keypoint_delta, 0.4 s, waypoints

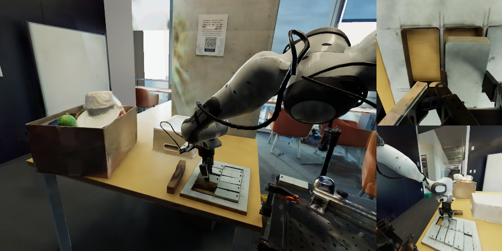R 120 501 745, 15 99 -6, 36 0 93, 49. Camera 559, 2 32 95, 100 -5 0

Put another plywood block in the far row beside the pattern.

R493499502515501537485501463
